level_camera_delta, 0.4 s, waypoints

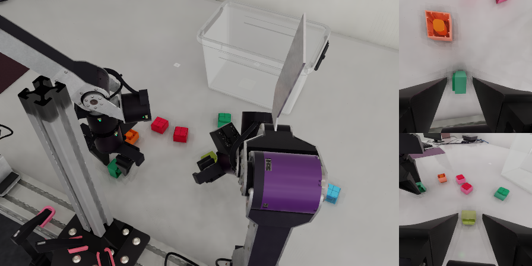R 28 691 513, -39 69 61, 83 -3 56, 51. L -190 713 503, 1 100 0, 85 -1 -52, 52. Camera 735, 0 76 64, 100 0 0

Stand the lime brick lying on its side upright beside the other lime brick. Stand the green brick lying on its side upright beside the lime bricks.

R495526501496500500501 L500500501500500501499
